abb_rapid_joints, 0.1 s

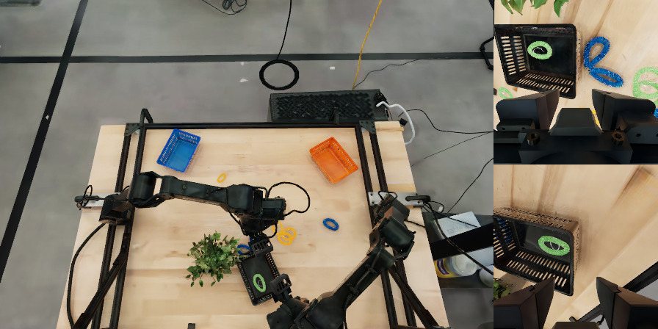R joints 45 128 106 -57 25 16, -276 -71 84, 21 42 -88, -85 -37 -38, 42. L joints -3 128 109 -60 19 -29, -101 -9 94, -35 -15 -93, 85 36 -38, 40. Camera -269 15 1066, 41 0 -91, -1 -100 -1
T_ROB_R: MoveAbsJ [44.8,128.0,105.6,-57.0,25.2,15.9], vmax, fine, tool0;
T_ROB_R: g_MoveTo 41.7;
T_ROB_L: MoveAbsJ [-2.8,128.0,108.7,-59.8,18.9,-29.5], vmax, fine, tool0;
T_ROB_L: g_MoveTo 39.8;

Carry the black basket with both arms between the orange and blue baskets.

T_ROB_R: g_MoveTo 41.6;
T_ROB_L: MoveAbsJ [-2.9,128.3,108.9,-59.9,19.0,-29.4], vmax, fine, tool0;
T_ROB_L: g_MoveTo 39.6;
